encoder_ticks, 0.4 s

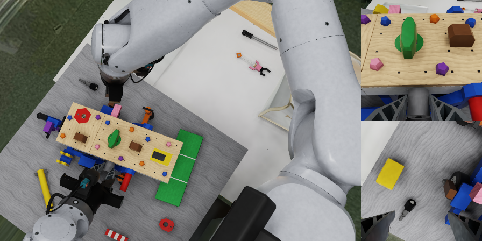R joints 11 -49 -40 -97 -65 -42 18, 445 -157 254, 19 11 -98, -58 81 -3, 48. L joints 36 -33 2 -109 -46 20 -17, 334 17 231, 17 -69 -70, -97 -24 0, 20. Camera 124 22 1240, 13 -19 -97, -83 -56 0
2171,1493,1595,947,1309,1569,2255,48,2456,1669,2066,803,1520,2279,1853,20

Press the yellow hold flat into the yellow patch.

2078,1496,1621,1039,1514,1710,2416,48,2456,1669,2066,803,1520,2279,1853,0
